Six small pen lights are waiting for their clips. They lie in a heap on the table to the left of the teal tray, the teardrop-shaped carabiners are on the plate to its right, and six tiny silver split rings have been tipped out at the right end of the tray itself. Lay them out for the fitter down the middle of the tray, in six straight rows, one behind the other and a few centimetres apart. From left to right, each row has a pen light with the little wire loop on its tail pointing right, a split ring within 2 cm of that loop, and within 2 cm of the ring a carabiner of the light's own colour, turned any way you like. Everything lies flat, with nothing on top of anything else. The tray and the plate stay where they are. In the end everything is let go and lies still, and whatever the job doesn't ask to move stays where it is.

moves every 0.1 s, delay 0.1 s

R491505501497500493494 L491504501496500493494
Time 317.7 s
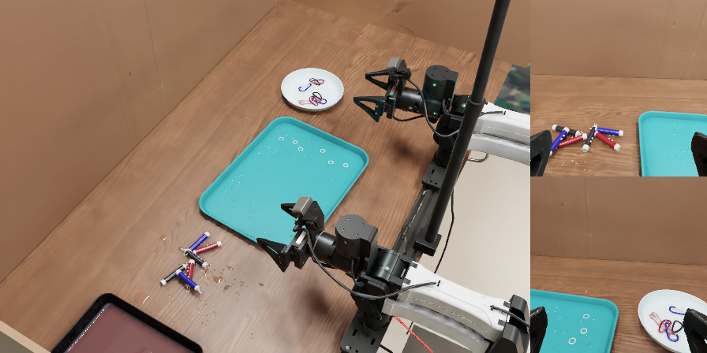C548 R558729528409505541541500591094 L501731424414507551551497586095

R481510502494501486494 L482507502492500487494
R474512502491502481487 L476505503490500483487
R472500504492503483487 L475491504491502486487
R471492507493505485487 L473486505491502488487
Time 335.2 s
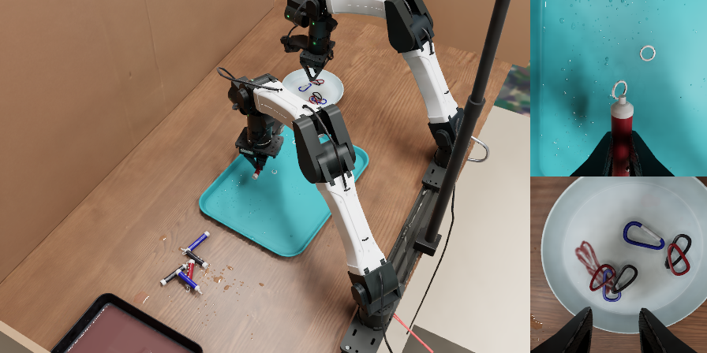C548 R535757572500600501545500589033 L495763490499600500593501463012

R505497516 L504509501500514499500
R503498511 L504508500500511499500
R502498508500498501500 L504506500500509499500
R502500505 L504504500500508499500
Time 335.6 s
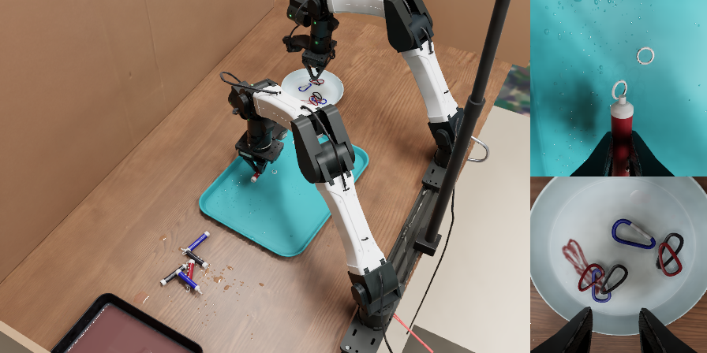C548 R537759574501600500544500590033 L496767490500600499588500452012

R503502504 L504505500500508499500
R504503503499499500500 L504506499499508499500
R505505502 L504506499499508498500
R505505502 L504504501500506499500
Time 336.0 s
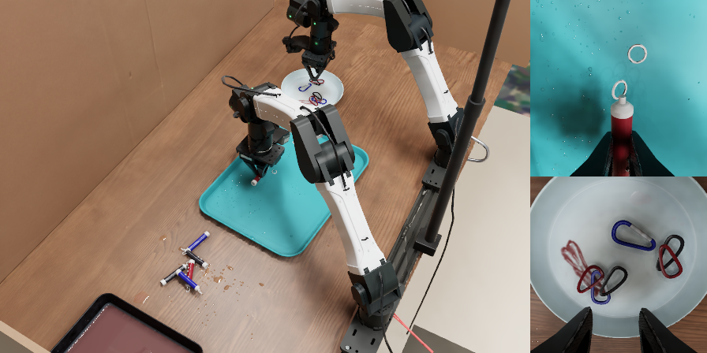C548 R537759575501600500544500590033 L496770489500600498585499448012

R505504502 L503501501501505499500
R504502502 L502498502501503499500
R504501503 L502497503501503499500
R504501503 L502496503502503500500
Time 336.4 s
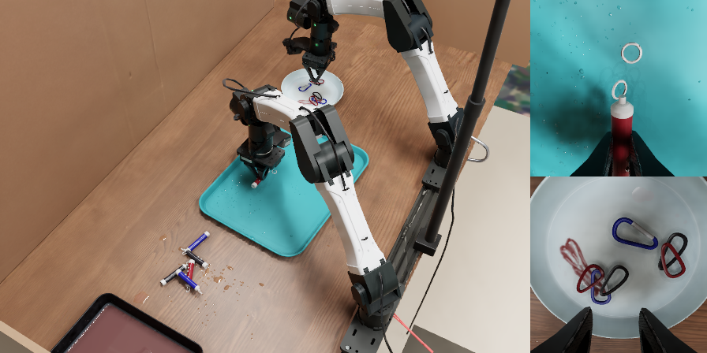C548 R537760574501600499544500590033 L497771489501600497584498446012

R504500503 L501496503502502500500
R503500503 L501495503
R501500502 L501495502
R500500500 L501495503
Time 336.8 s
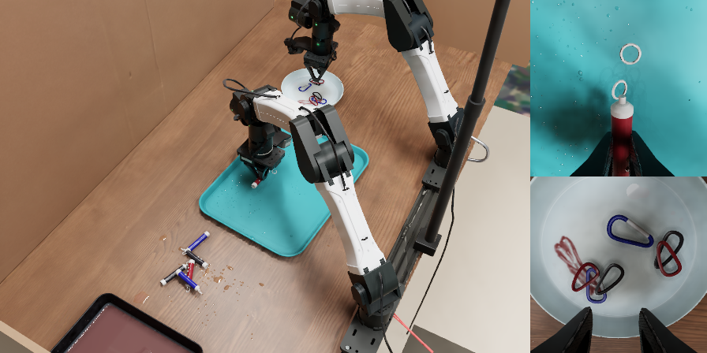C548 R538761575501600499544500590033 L497771489501600497583498445012

L501495502
L501495502
L501495502
L501496502
L500496502
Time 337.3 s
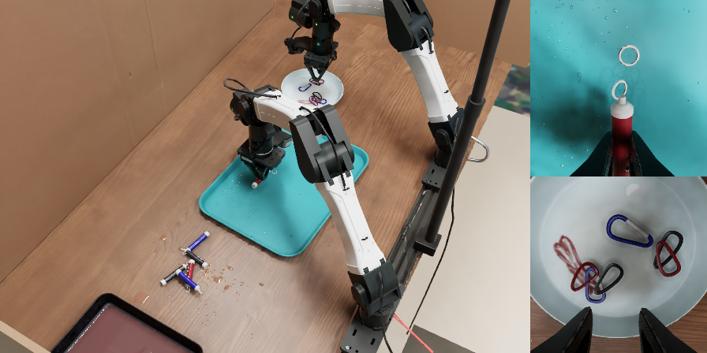C548 R538761575501600499543500590033 L497771489501600497583498444012

L500496501
L500496501
L499496501
L499496500
L499496500
L499496500
L499497500
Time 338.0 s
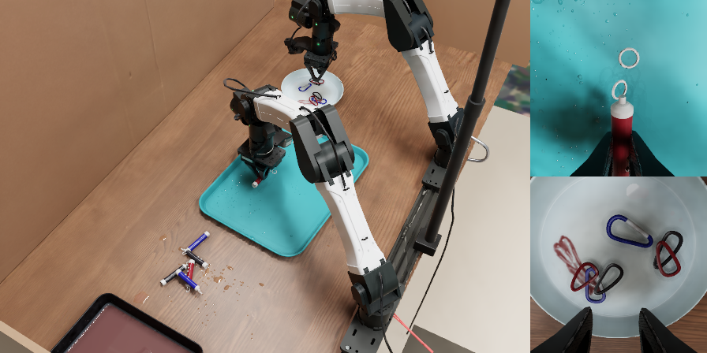C548 R538761575501600499543500590033 L497771489501600498583498444012

hold
hold
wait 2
R497494507501495501500 L495502495501501500500
R495489515503490503500 L491503490502503501500
